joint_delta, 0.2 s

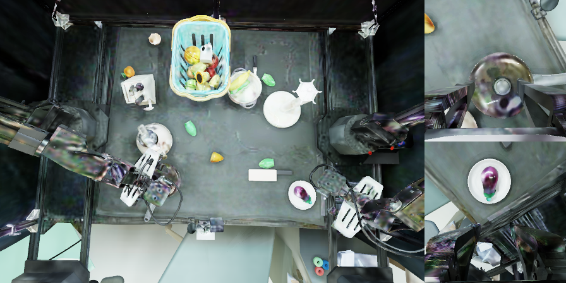R joints 53 -21 43 8 66 90, -211 -359 145, -10 -5 -99, 78 -62 -5, 38. L joints -28 -9 42 0 29 -2, -160 157 118, -21 -38 -90, -89 45 2, 50. Camera -101 7 717, 10 -1 -99, 3 -100 1

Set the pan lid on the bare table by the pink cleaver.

R500500500500500500501 L484504480502530503499
